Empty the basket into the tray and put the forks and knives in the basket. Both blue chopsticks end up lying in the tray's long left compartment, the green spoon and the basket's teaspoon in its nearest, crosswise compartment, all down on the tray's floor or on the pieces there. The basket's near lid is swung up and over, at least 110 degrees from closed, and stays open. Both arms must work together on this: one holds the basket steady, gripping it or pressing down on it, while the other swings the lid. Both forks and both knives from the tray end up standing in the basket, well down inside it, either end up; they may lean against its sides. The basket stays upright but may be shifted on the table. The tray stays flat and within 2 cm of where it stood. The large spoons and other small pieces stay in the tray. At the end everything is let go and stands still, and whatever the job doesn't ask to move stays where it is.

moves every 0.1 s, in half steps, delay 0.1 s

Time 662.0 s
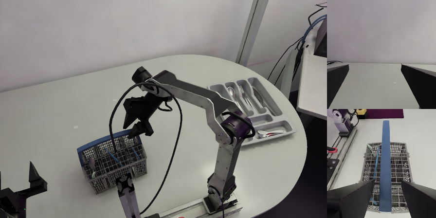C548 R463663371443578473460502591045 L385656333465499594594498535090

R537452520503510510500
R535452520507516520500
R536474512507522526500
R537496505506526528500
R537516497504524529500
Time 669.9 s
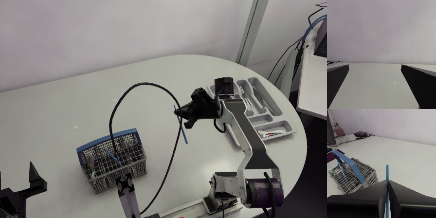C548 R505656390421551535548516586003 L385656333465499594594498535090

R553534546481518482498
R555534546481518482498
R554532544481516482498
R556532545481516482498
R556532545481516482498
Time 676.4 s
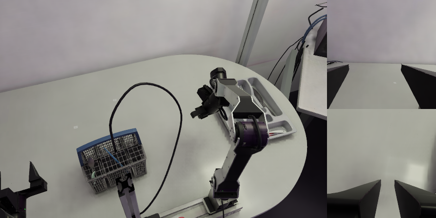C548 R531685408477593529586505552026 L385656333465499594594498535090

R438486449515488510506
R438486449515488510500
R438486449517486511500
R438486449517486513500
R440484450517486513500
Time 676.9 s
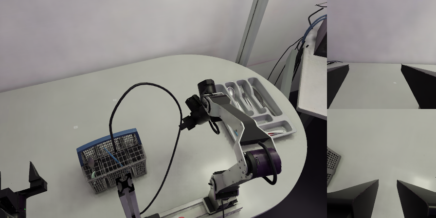C548 R517683397467587537580505559031 L385656333465499594594498535090

R440484450517486513500
R440484450517486513506
R441486448517486513506
R443486448517488511505
R443484448517486513500
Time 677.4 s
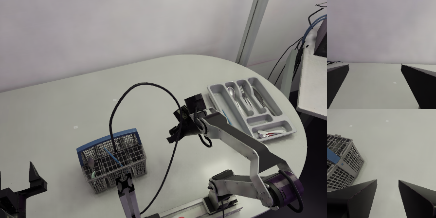C548 R503679386454577544573505568036 L385656333465499594594498535090

R441482448518484513500
R443484448518486513500
R441484446517486513500
R441486446515486512500
R441484448515486512500
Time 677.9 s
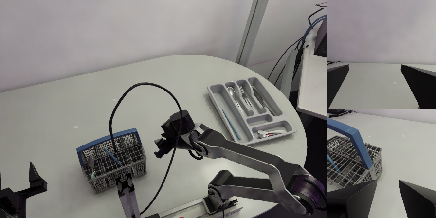C548 R487675373441564549565502576038 L385656333465499594594498535090

R441486448515484512500
R441486448515484512500
R441488448513486511500
R438492449514486509500
R439494451514486509500
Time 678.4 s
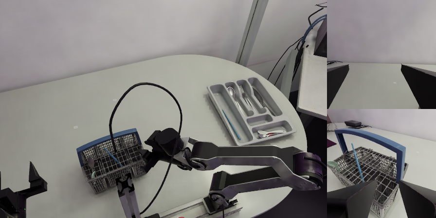C548 R473671361429550550556498583038 L385656333465499594594498535090

R463500469507490505500
R467502475506492502500
R464498478509494505500
R461498474509492505500
R474500484507494503500
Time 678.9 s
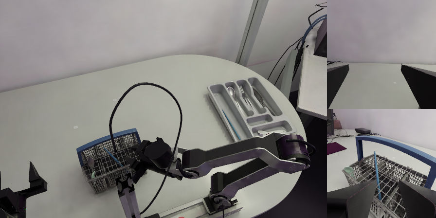C548 R463670355423543548551495586038 L385656333465499594594498535090

R478502492507496503500
R479500494507496503500
R481504495506496500500
R482502497506496500500
R482500497506496502500
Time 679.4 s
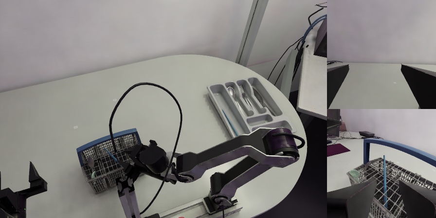C548 R459670353421539547548491587038 L385656333465499594594498535090

R482500496506496502500
R482500496506496502500
R486500497
R494500500
R496498499
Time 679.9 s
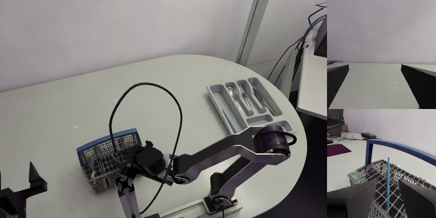C548 R456671353420536547546489588038 L385656333465499594594498535090

R496496499
R498496499
R498496499
R498496499
hold
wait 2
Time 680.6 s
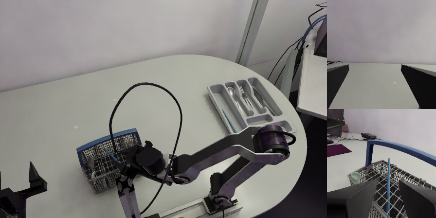C548 R456670353419536547546489588038 L385656333465499594594498535090

hold
R486502510497500501500
R472506517497502501500
R467512526
R466516523
R468516522
R469516520
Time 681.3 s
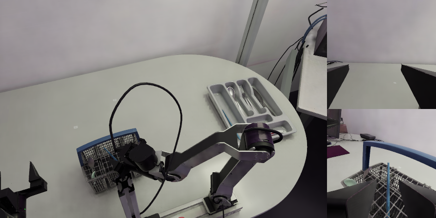C548 R449672357419535547547490588038 L385656333465499594594498535090

R480512514
R493508508
R499502502499502502463
R499500502499502502463
R499502502500500500476
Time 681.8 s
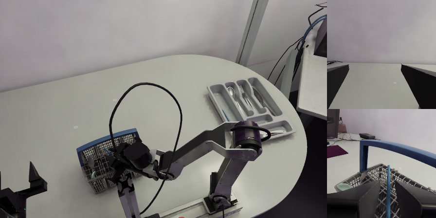C548 R446673358420535548548490587004 L385656333465499594594498535090

hold
hold
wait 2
R505490493507498503498
R508478486514494508498
R502454484514494508498
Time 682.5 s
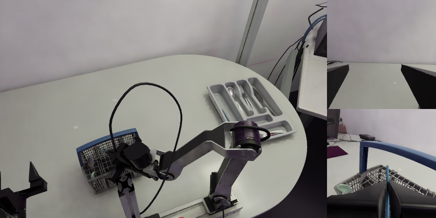C548 R446672357418532547546487588003 L385656333465499594594498535090

R495434485511498506498
R484414492507500505498
R475402493502500505498
R474396496502500507498
R474394496502502507498
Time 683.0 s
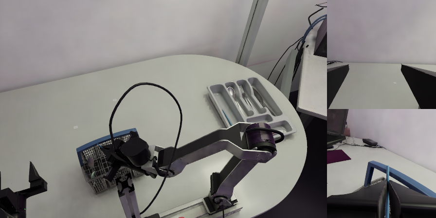C548 R443657355417530547544483588003 L385656333465499594594498535090

R477408498502502507498
R480422497500502506498
R490454498
R496476499
R502490501
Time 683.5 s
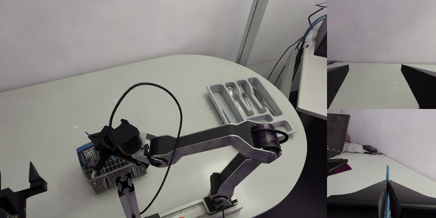C548 R439643354417528547545484588003 L385656333465499594594498535089

R504494501
R502494501
R502494501
R502494501
R503494499
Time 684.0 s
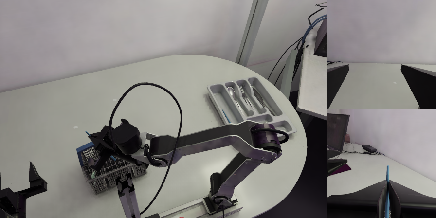C548 R439643354417528548545484588003 L385656333465499594594498535089

R500496500
hold
hold
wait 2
R524502511495502492498
R547500524487506484498
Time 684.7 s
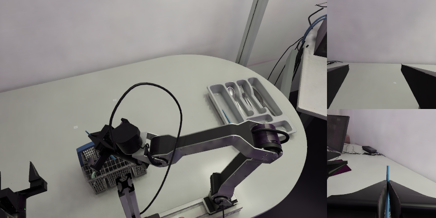C548 R440643355417529548545484588003 L385656333465499594594498535089

R562492534482510485498
R565484537482510487498
R566490540482510485498
R565492542482512485498
R565494542484512485498
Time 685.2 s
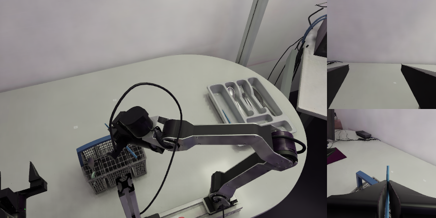C548 R456644364429551548551490586003 L385656333465499594594498535089

R565498542483512487498
R565502544483512487498
R562504545483514487498
R561506547485514488498
R560508546486512486498
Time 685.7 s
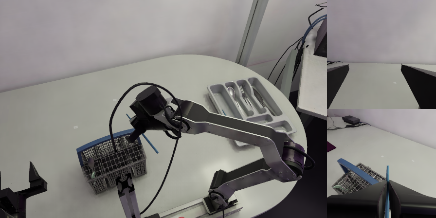C548 R471646374441566546559496581003 L385656333465499594594498535089

R561512547485512488498
R560514546485512488498
R560522546485514488498
R557524547485514488498
R557526547485512488498
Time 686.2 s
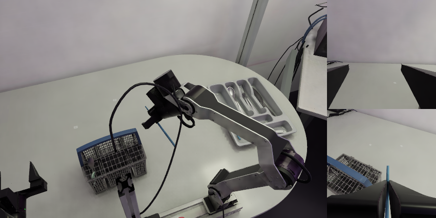C548 R485650384453577543567499575003 L385656333465499594594498535089

R557526547485512490498
R557528547486512491498
R555528546486512491498
R556530545486512491498
R556530545486512491498
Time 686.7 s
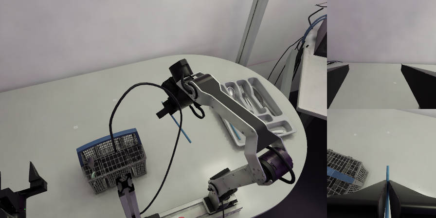C548 R499657395463585538573501568003 L385656333465499594594498535089

R556532545486512492498
R556532545488512493498
R556532545488512493498
R554532544488512493498
R554534544488510493498
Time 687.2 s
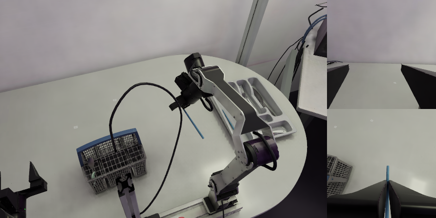C548 R513664406473590533580502560003 L385656333465499594594498535089

R554534544488510493498
R557534543487510495498
R557532543489510496498
R557532543489512496498
R555532542489510496498
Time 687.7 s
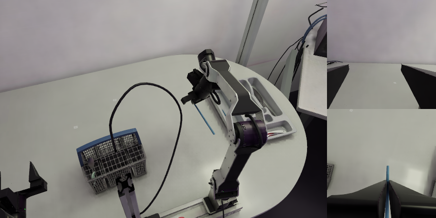C548 R526671416480594527585503552003 L385656333465499594594498535089

R557534543489510494498
R558534543489510494498
R558534543489510494498
R558534543489510494498
R558534543491508495498
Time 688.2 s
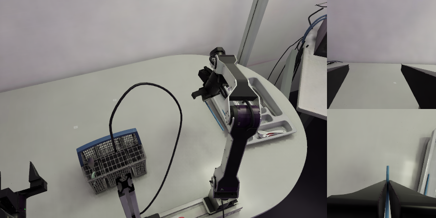C548 R538677425486597522589503545003 L385656333465499594594498535089

R558534543491508496498
R559534542489510496498
R559534542489510494498
R559536542491510495498
R559536542491510495498
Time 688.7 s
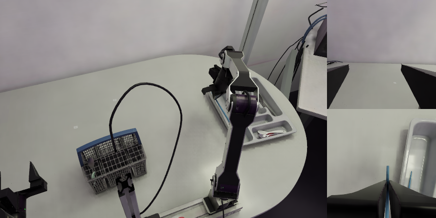C548 R553685435492599515593502537003 L385656333465499594594498535089

R560540540489510494498
R558542539491510495498
R552548537489510494498
R548554531489512494498
R529538520493508497498
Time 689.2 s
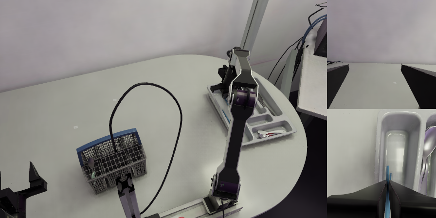C548 R566695444498600507596500528003 L385656333465499594594498535089

R514542508496504499498
R506542502498504499498
R504546501
R503538497
R503532497
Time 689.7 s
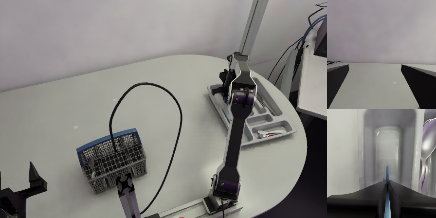C548 R567703445499600506597500526003 L385656333465499594594498535089

R503528499
R503526497
R502526494
R503522497
R503522497
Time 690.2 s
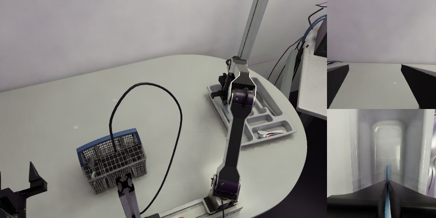C548 R567707445499600506597500526003 L385656333465499594594498535089

R503522497
R501518496
R501512496498500499514
R503508499498500499514
R503506499498500499511
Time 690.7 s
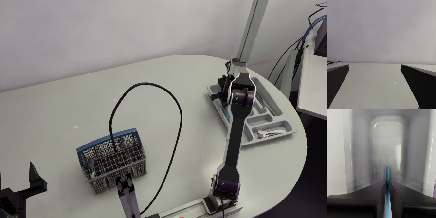C548 R568710445499600505597499526015 L385656333465499594594498535089

R501506498
hold
hold
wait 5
R500472500
R500442500
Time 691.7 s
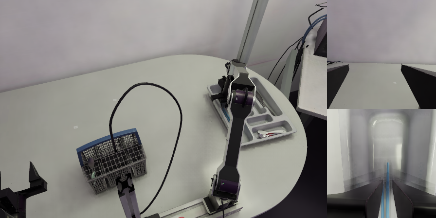C548 R568710444499600503597500525016 L385656333465499594594498535089

R493420497507496503500
R483408494517492506500
R463428473517488511500
R450454458517486513500
R441476448515486512500
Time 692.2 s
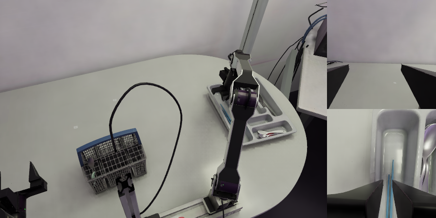C548 R563694441494599513595502531016 L385656333465499594594498535089

R438482444514488509500
R436482442514488509507
R438480444514488509507
R438482444514488509506
R438484444513488511500
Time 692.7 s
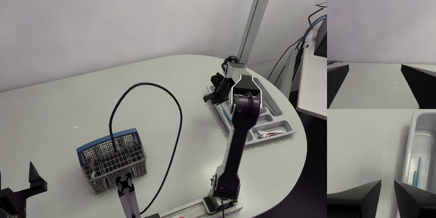C548 R550691430486596522592505539022 L385656333465499594594498535089

R438484444513488511500
R440484445514488509500
R439484447515488510506
R439484447515488512506
R440484445515488512505
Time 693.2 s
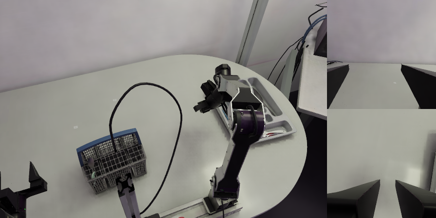C548 R534687417474591532586507550029 L385656333465499594594498535089

R440482445515488512500
R438482444515488512500
R440482445515488512500
R440482445517486513506
R441482446517486513506
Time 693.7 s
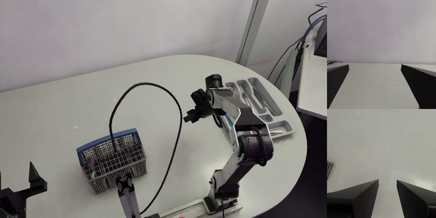C548 R520683405462584540581509558033 L385656333465499594594498535089

R441484446517486513506
R440484443517486513500
R440484443517486513500
R442482444517486513500
R442484444517486513505
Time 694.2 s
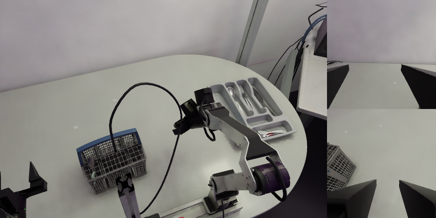C548 R506679393449574545573509567038 L385656333465499594594498535089

R445484443517486513505
R445486443517484513505
R445486443517484513500
R443488440516484515500
R443488440516484515500
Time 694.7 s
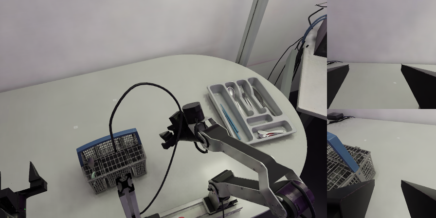C548 R492675380437561548565507576045 L385656333465499594594498535089

R446492439514484514500
R444492438514484514500
R444496438513484511500
R444498438513484511500
R446500439510484512500
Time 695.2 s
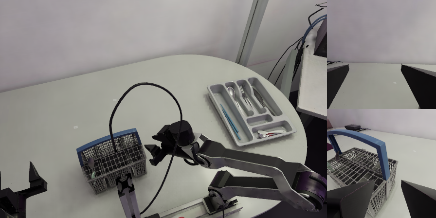C548 R479672367426547548556504583045 L385656333465499594594498535089

R447504437509484510500
R446508439509484510500
R444510438509484510500
R445516441508486507500
R445518441509486505500
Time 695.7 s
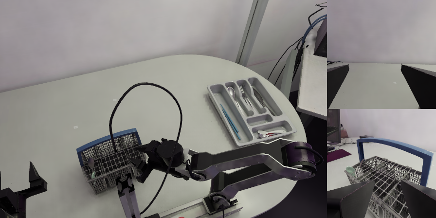C548 R465671354417534543547502588045 L385656333465499594594498535089

R443520442509486505500
R444522445507486505500
R464518465504490501500
R465514474506492502500
R462508477507492505500
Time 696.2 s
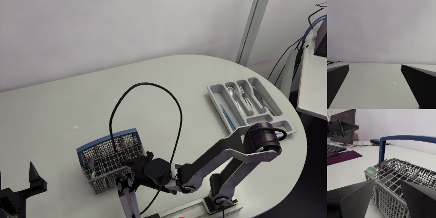C548 R455674344412528538539500592045 L385656333465499594594498535089

R461512473505490504500
R473510481503494503500
R477506487501494503500
R478504492
R478504496504496501500
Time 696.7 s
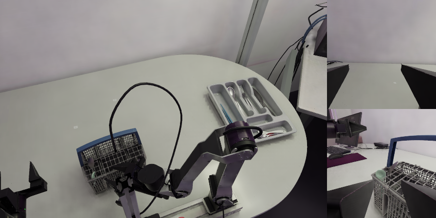C548 R449676340410525535536499593045 L385656333465499594594498535089

R479502494503494503500
R481504495501494503500
R482502496
R484502498503496503500
R486500497
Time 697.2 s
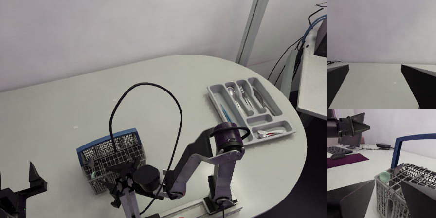C548 R445677339408523532533498594045 L385656333465499594594498535089

R492502499
R496498499
R498496499
R498496499
hold
hold
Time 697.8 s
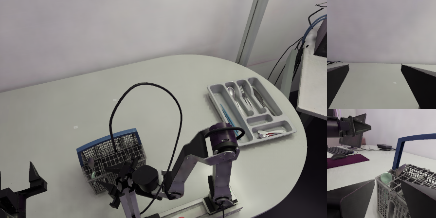C548 R444677339408522532532497595045 L385656333465499594594498535089

R487500501
R473504505500498500500
R465508508
R466510511
R469510510
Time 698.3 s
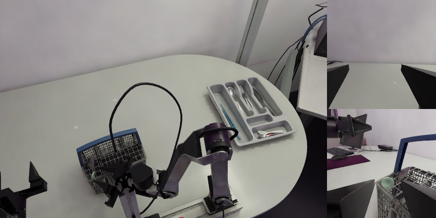C548 R438678340407522531531498595045 L385656333465499594594498535089

R469510510
R481508506
R493506502
R498504499501498498460
R500502500501498498460
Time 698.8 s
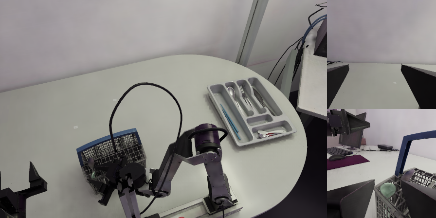C548 R434679341407522530530497595032 L385656333465499594594498535089

R499502502501500498469
R500502500500500500478
R500502500500500500478
R500502500501500498478
R503486499
R503468497
R509440493
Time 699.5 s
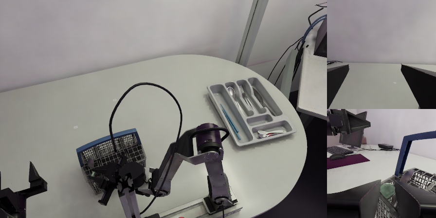C548 R435678342408524530530496595023 L385656333465499594594498535089

R512416492
R512400490500500506490
R512396490500500506490
R513396488499500508490
R515396489499500508490
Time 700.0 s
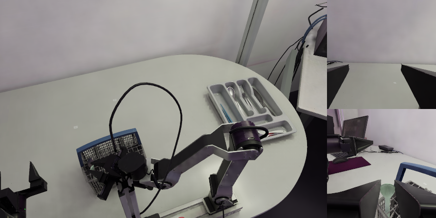C548 R437662340408525530530495595023 L385656333465499594594498535089

R514412490498500506490
R512422492498500506490
R506452496
R501476496
R501496498
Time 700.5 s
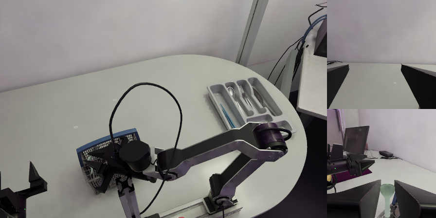C548 R439646338407522530529496595023 L385656333465499594594498535089

hold
hold
R526496510488506498490
R549494518478510496490
R567484527475512499490
R572486531473514498490
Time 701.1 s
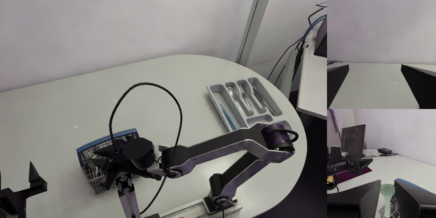C548 R446646341409528532535508593023 L385656333465499594594498535089

R575492535474516496490
R573494534474514495490
R572496536476516495490
R571498538476518495490
R570498535477518498490
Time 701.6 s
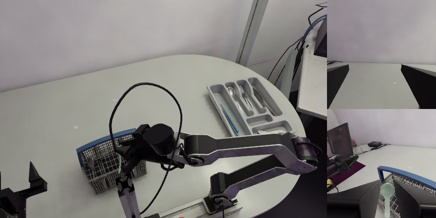C548 R464647349417542536549525584023 L385656333465499594594498535089

R569498537477518498490
R568500536479518499490
R569502537480520497490
R569504537478522496490
R569506537480522497490
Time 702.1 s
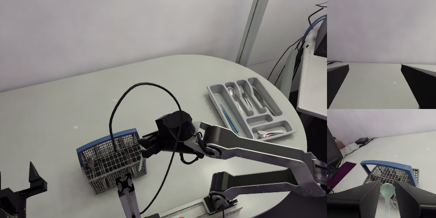C548 R480650358425553539562537569023 L385656333465499594594498535089

R569506539480524497490
R569510537481524495490
R568510536481524495490
R568510536482524496490
R569512537482526496490
